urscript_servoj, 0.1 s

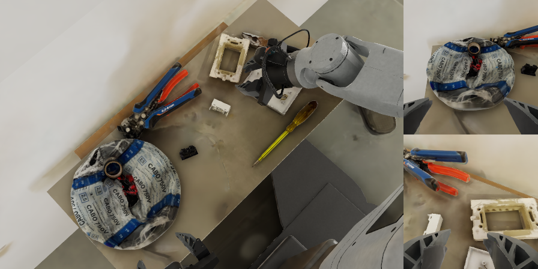R joints -98 -69 78 -78 8 19 17, 402 -199 73, 61 30 -73, 43 -90 0, 43. L joints 139 -77 -86 -107 -7 2 0, 246 197 139, 79 -12 -60, -14 -99 2, 79. Camera 133 201 1113, 22 -22 -95, -70 -72 0
servoj([-1.7183, -1.1961, 1.3530, -1.3636, 0.1320, 0.3304, 0.2904]) # right
rq_move(116) # right
servoj([2.4196, -1.3468, -1.5031, -1.8600, -0.1237, 0.0421, 0.0071]) # left
rq_move(0) # left

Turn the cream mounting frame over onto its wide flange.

servoj([-1.6275, -1.1940, 1.3202, -1.2708, 0.1134, 0.3314, 0.3303]) # right
rq_move(119) # right
